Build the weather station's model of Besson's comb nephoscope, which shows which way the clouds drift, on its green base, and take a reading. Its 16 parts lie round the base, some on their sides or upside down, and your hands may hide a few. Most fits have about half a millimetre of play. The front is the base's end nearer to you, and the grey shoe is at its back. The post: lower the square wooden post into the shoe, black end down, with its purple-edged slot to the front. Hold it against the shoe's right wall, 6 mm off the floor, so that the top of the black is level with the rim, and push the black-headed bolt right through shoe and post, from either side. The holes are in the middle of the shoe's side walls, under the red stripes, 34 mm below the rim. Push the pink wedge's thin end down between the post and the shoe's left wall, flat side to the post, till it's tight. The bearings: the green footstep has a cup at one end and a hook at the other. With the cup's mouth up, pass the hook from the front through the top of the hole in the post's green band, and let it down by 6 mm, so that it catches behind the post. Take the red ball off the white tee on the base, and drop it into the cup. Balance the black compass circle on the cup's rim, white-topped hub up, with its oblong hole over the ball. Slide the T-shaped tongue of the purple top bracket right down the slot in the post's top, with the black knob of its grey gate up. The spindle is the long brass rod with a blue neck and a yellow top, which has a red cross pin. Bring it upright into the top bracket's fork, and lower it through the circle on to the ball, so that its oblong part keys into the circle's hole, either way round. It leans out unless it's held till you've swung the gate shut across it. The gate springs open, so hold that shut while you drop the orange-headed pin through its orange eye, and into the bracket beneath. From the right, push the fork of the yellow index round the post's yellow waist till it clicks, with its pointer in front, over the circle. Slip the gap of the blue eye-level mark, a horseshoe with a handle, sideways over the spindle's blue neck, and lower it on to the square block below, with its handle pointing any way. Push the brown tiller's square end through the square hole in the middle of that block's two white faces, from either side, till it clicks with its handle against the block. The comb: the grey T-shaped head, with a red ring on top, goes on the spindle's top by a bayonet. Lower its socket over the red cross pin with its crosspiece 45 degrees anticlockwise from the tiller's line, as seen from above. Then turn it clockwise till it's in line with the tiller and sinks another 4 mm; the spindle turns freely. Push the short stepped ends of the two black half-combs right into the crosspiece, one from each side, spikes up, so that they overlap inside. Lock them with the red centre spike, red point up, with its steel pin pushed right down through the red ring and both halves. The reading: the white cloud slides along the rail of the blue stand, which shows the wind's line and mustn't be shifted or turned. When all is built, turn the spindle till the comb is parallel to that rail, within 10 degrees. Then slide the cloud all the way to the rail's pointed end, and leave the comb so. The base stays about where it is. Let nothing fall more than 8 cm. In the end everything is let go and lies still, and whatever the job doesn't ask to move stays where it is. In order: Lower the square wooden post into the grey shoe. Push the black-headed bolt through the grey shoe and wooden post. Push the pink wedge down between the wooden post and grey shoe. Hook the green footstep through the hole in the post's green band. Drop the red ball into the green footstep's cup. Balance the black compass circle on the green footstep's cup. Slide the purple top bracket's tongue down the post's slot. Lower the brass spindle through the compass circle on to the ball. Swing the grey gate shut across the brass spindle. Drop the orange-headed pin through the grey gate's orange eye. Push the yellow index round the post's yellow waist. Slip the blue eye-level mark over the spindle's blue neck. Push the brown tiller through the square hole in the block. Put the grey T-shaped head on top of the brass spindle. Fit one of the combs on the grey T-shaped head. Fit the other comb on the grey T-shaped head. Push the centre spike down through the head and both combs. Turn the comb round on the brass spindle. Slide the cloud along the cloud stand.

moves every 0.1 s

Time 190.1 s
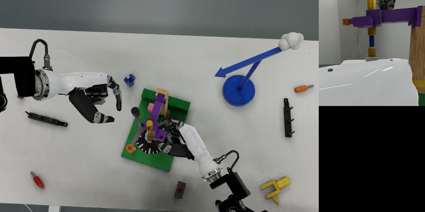C572 R499702296402486512512501599022e591692216 L479664298568551448537537585023e399617248

L522492507481491494500
L522497508481492493500
L523506510482493493500e523497518
L522514512482493494500e525499519
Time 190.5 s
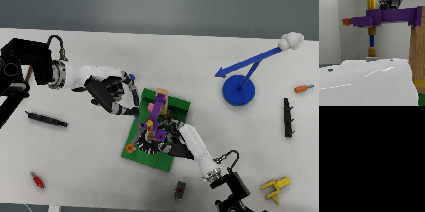C572 R499702296402486512512501599022e591692216 L489663301579528445532557576023e407617254

L516516511486494496500
L511518508489495496500
L504519501493497498500
L500518495497499499500
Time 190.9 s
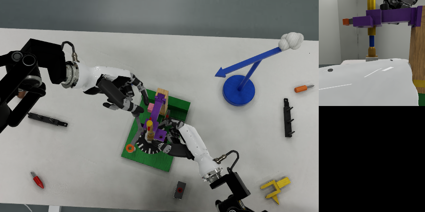C572 R499702296402486512512501599022e591692216 L493670302583518447531565569023e412620258

L498514493e498497498
L495513493e498495497
L497506496
L499502499
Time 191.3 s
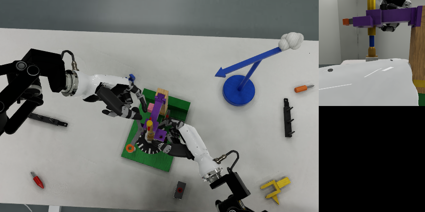C572 R499702296402486512512501599022e591692216 L492673300583517447531565569023e411619258

hold
hold
L496500500
L493500500
L491501499
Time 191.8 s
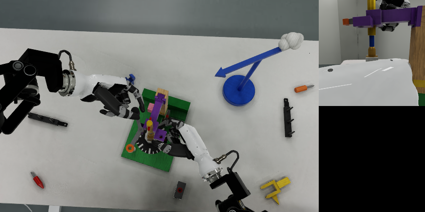C572 R499702296402486512512501599022e591692216 L490673300583517447531565569023e409619257

L490501498500499501500
L486502496
L484502494
L485501490
